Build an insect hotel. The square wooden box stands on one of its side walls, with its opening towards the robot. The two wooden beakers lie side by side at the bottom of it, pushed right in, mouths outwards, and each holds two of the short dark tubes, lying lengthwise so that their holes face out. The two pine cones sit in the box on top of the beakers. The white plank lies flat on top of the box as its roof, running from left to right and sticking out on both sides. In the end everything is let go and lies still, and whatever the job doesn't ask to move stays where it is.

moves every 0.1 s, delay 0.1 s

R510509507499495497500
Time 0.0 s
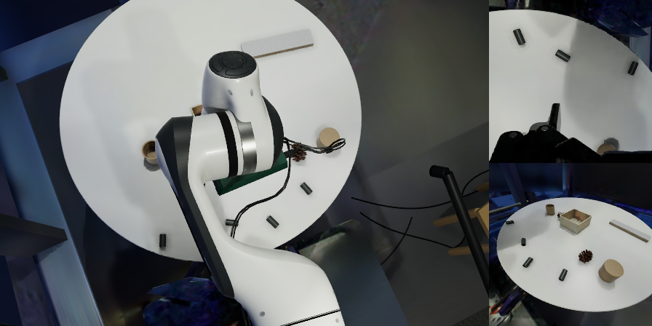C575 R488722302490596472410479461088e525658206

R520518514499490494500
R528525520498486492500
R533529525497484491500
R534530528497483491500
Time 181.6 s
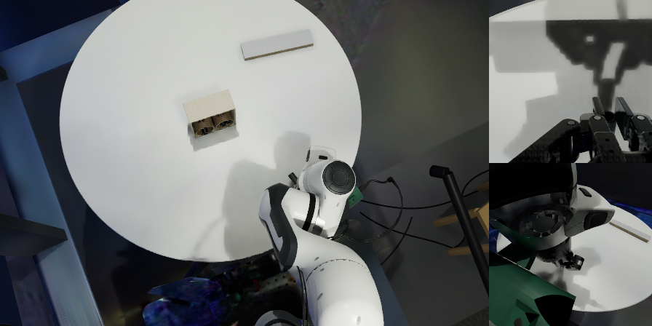C575 R538794314490598516419501441018e532658213

R453497516502505502490
R452499517502506502490
R453500519502506502490
R456502520502506502490
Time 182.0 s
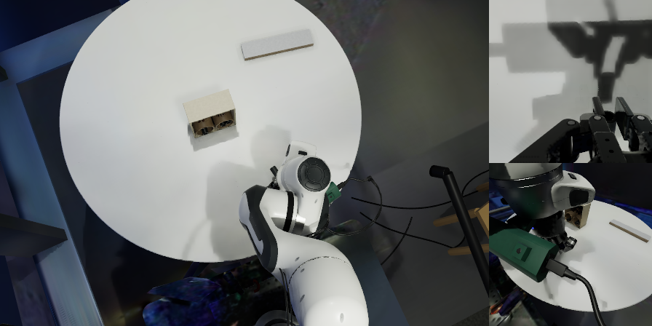C575 R525792318489598519416501445018e530658214

R456503522502506502490
R456504523501506501490
R457505524501506501490
R455505524501506501490
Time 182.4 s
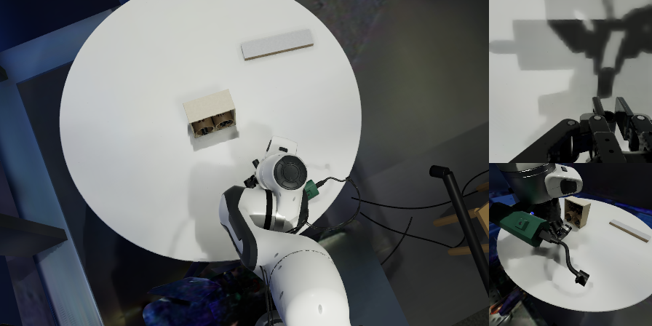C575 R512791322488597523413501451018e526658217

R454505525501506501490
R455505524501506501490
R454505525502507501490
R454505525502507501490
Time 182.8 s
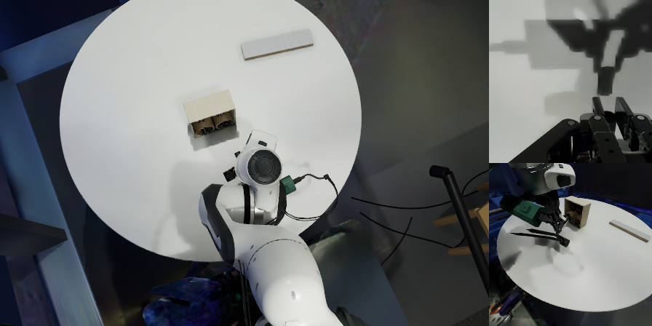C575 R499790328488596526410501456018e521659222

R455506524502506501490
R458507523501505500490
R463507522501505500490
R469508520501504500490
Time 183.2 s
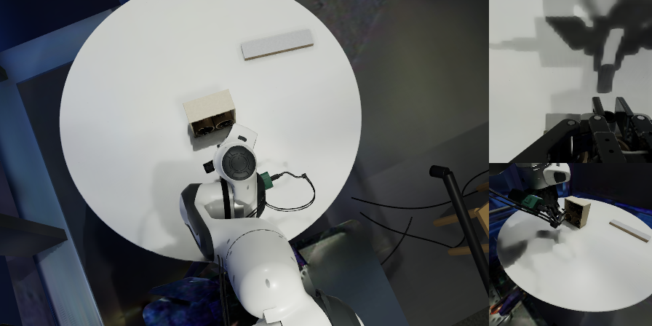C575 R486790333488595529407500462018e516660226

R475508518501503499490
R481508515
R486509514
R490510513
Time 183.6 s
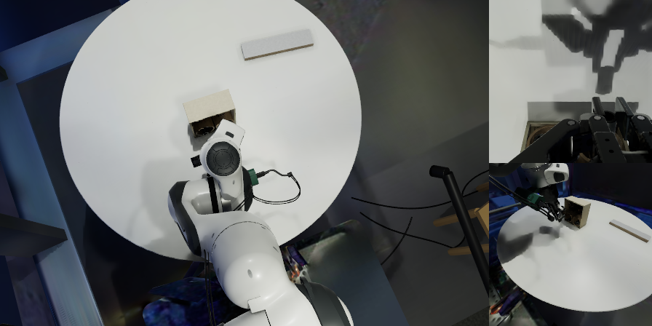C575 R479791337488594531406499466018e512661230

R492511513
R493512513
R493513512
R493513512
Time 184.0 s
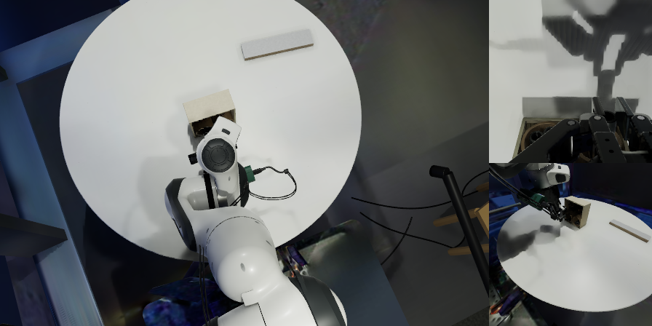C575 R477792339488594531406500466018e510662232

R494511510
R495509508
R496508507
R497506505
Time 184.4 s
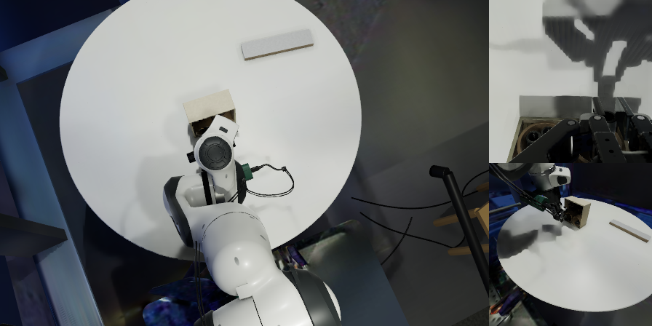C575 R476793341489594531406501465018e508664234

R498506505
R499504503
R500503502
hold
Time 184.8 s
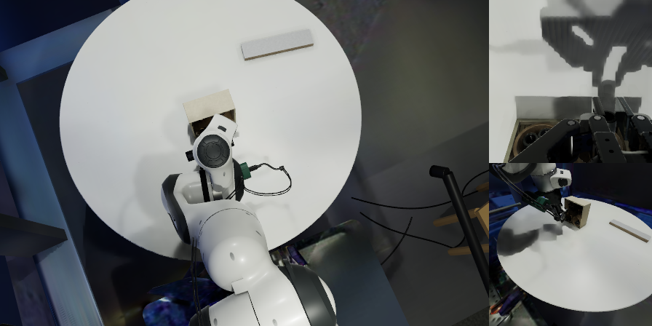C575 R475795342489595531406500466018e507664236

hold
R501498499
R501498499
R501498499
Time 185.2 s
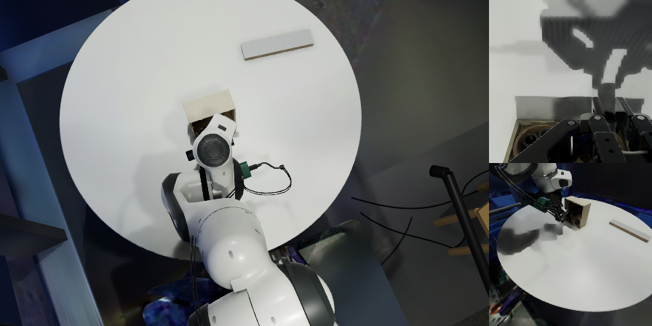C575 R476795342489595531406501466018e506665237

R500498499
R500498498
R500498498
R500498498
R500498498
R498498502
R497498506
R495497510
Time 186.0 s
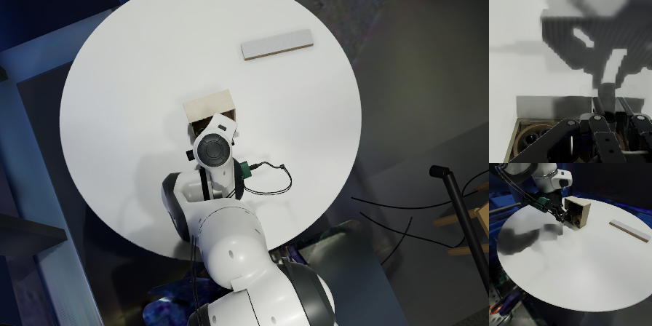C575 R476795343489595531406501465018e506665237

R494498512
R494500513
R494503514
R495506515
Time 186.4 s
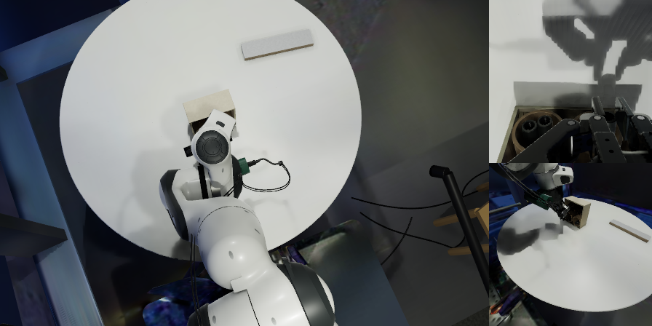C575 R474793345488594532406500465018e506665237

R495506515
R496507514
R496507514
R496506514
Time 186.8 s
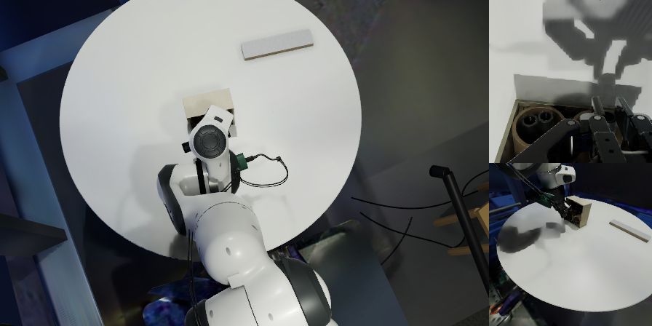C575 R473793348488594532406500465018e505666238

R496506514
R497506511
R498506509
R499506506
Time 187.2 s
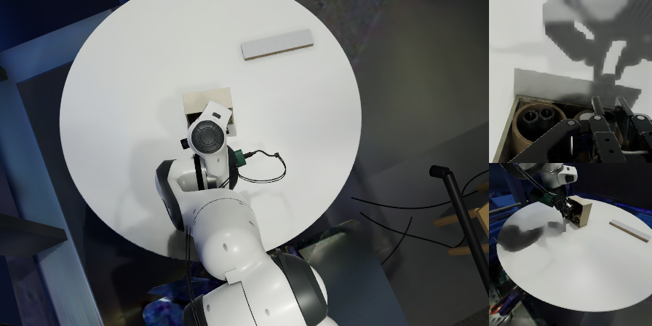C575 R472793350488594532406500465018e504667240

R500506505
R500506504
R500506504
R500505504
R500504503
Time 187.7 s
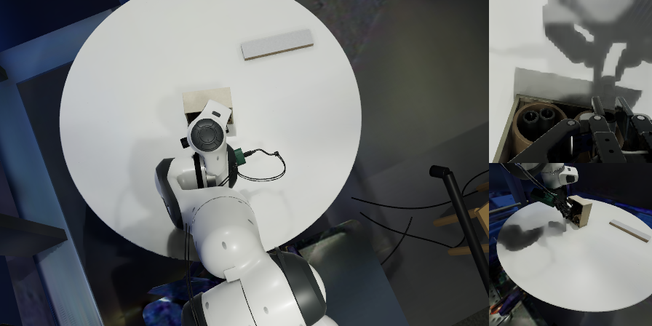C575 R472793351489594531406500465018e504667241

R500503501
hold
hold
R500499498
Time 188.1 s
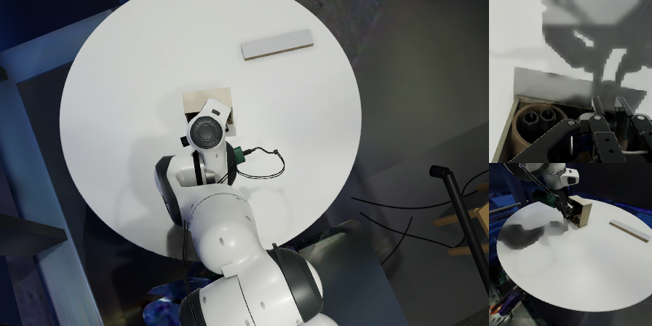C575 R472795352489595531406501465018e503668242

R500498498
R500498498
R500498498
R500498499
R500498498
R500498498
R500498498
R500498498500501501514
R500498498500501501512
R500498498500501500512
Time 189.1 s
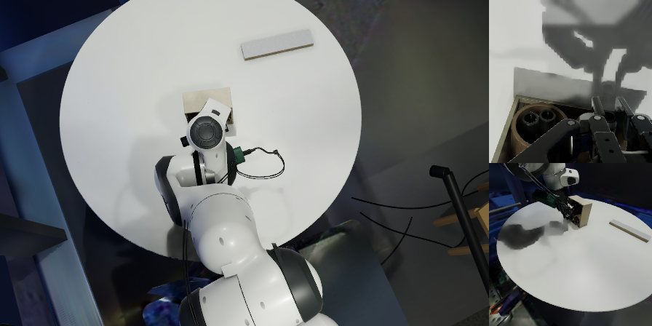C575 R472795352489595531406500466021e503668242

R500499498500500500505
hold
R501500498
R501501498
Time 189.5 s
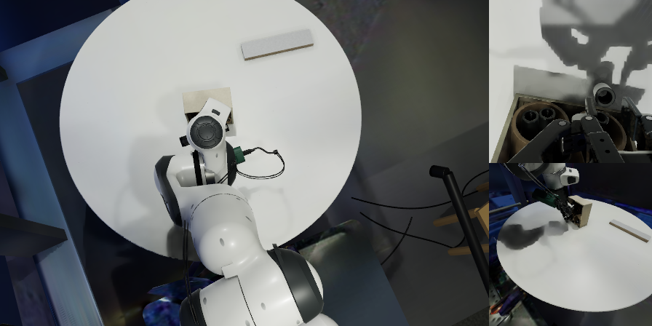C575 R471794352489594531406500466030e503668242

R501501498
R501501498
hold
hold
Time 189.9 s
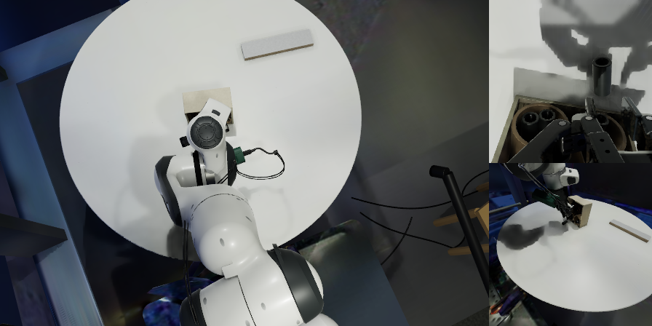C575 R472794352489595531406500466030e503668242

hold
hold
R503498494502500500500
R506496489
R507496488503500501500
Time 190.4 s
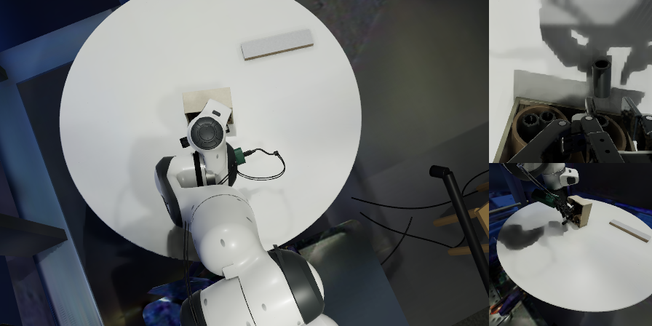C575 R472794351489595530406500466030e504667241

R506499488503500501500
R505502491503500501500
R504505494503500501500
R502507498
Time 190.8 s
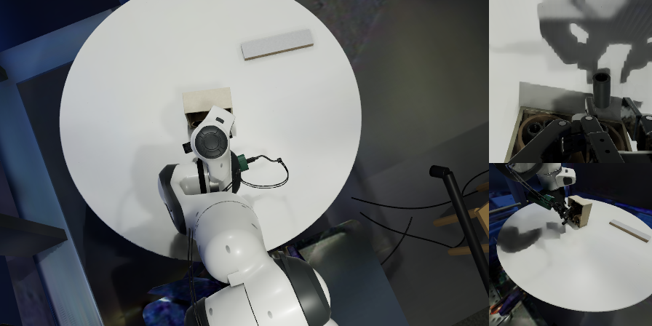C575 R474794347488594532406500466030e505666239

R501509501
R501510504
R501511506
R502510507
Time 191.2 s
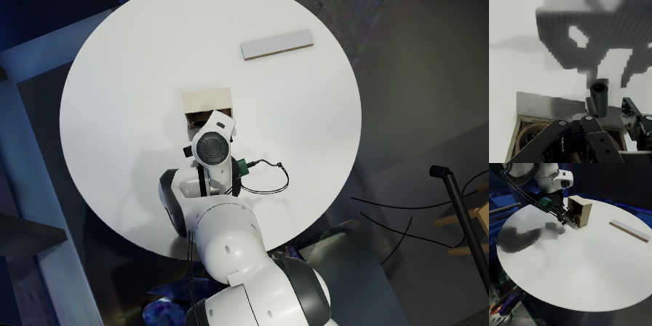C575 R474796345488594532406499466030e505666239

R502509508
R501509508
R501508509
R501508509
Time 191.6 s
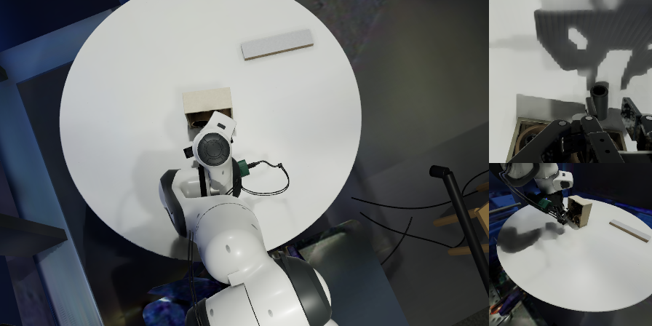C575 R474796345487594533406499466030e505666239

R501508508
R500506507
R499503506
R498500505
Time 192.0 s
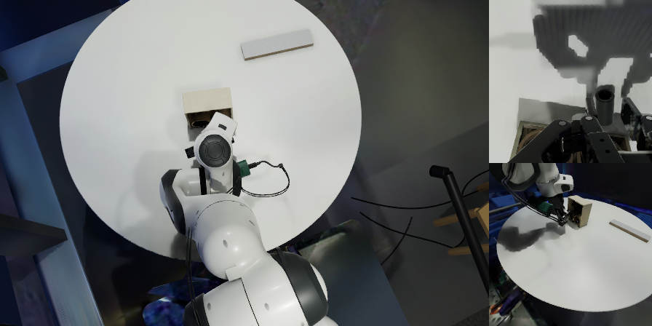C575 R475798346488593534406500466030e505667240

R498498503
R499497501
R500498499
R500499498
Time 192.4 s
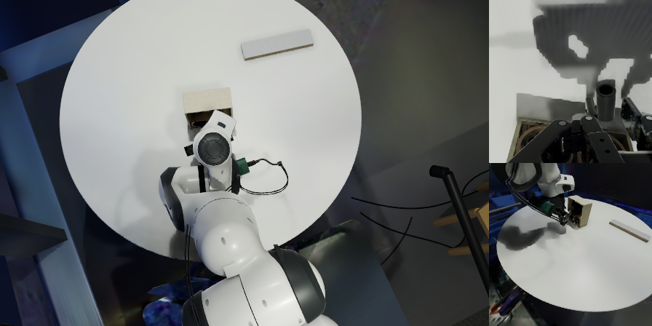C575 R474798347488593534406500466030e504667241

R500499498
R500499498
R500499498
R500499498
R500499498
R500499498
R500499498
R500499498
R500498499
R500498499500500500472
R500498499500500500472
R500498499500500500474
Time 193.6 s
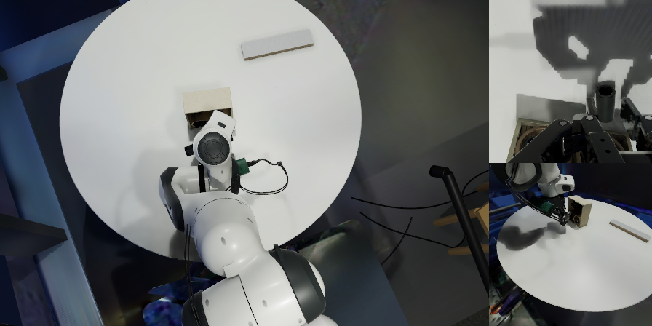C575 R474799347488593534406500466023e504667241

R500498499500500500485
R500498499500500500485
R501499499500500500485
R501499499
hold
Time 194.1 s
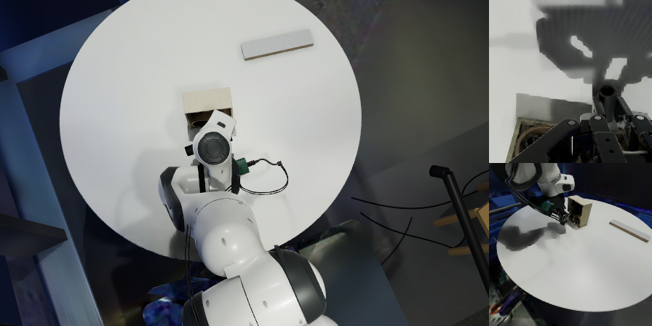C575 R474798347488593534406500466017e504667241

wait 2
R500500503
R499500506
R498500509
R496499512
R496500513
R496501515
